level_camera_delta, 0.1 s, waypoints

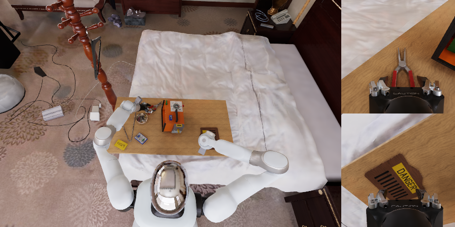R 306 1205 543, 25 86 43, -86 0 51, 69. L -129 1281 870, 56 70 45, 63 -1 -78, 71. Camera 1411, 2 84 54, 100 -2 0

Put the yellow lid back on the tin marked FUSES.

R500500500500499499501 L497488497500500500501
